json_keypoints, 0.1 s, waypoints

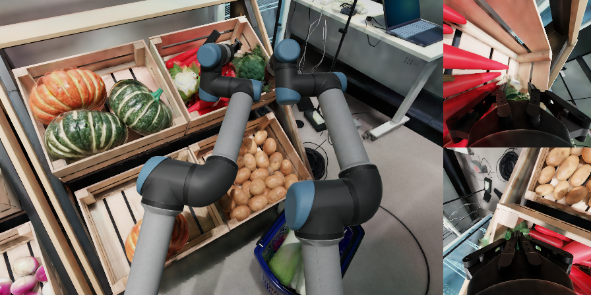R 916 32 835, 62 10 -78, -64 64 -43, 1. L 1003 179 906, 87 -26 -41, 18 -61 77, 49. Camera -70 142 1459, 69 6 -73, 8 -100 0
{"right": {"points": [841.9, 19.4, 928.5, 923.2, 24.8, 839.7, 909.8, 38.3, 830.7]}, "left": {"points": [898.6, 210.6, 955.2, 1009.5, 158.1, 932.4, 997.2, 200.5, 879.3]}}

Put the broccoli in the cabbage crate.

{"right": {"points": [851.8, 26.4, 921.8, 932.9, 33.2, 833.2, 920.0, 45.8, 824.6]}, "left": {"points": [903.2, 199.1, 945.6, 1014.2, 146.3, 922.8, 1001.5, 189.3, 869.0]}}
